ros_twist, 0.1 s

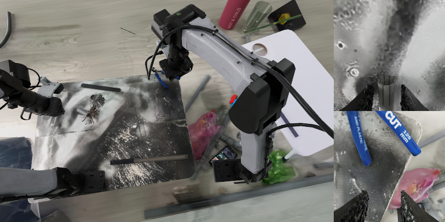R 368 -74 88, -1 -1 -100, 37 -93 0, 35. L 275 403 15, -1 0 -100, -18 -98 0, 29. Camera 85 -6 609, 27 -5 -96, -7 -100 4

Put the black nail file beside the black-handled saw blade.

right_twist: {linear: {x: 0.000, y: 0.000, z: 0.000}, angular: {x: 0.00, y: 0.00, z: 0.00}}
right_gripper: {position: 0.034}
left_twist: {linear: {x: 0.003, y: 0.001, z: 0.061}, angular: {x: 0.01, y: -0.02, z: -0.05}}
left_gripper: {position: 0.030}
